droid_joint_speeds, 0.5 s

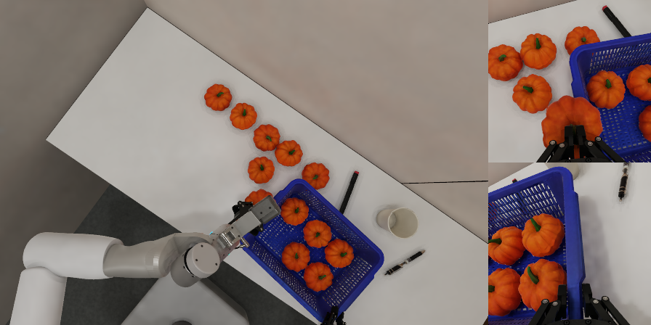R joints -4 23 -1 -122 65 45 -32, 463 -223 92, 78 19 -59, -6 -92 -38, 17. L joints -65 41 58 -101 -119 46 65, 551 129 182, 59 -15 -79, -21 -98 3, 5. Camera 566 191 1012, 6 5 -100, 63 -78 0

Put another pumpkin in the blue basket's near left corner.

[0.00, 0.00, 0.00, 0.00, 0.00, 0.00, 0.00, 1.00, -0.09, -0.11, 0.22, -0.12, 0.03, -0.04, -0.06, 1.00]
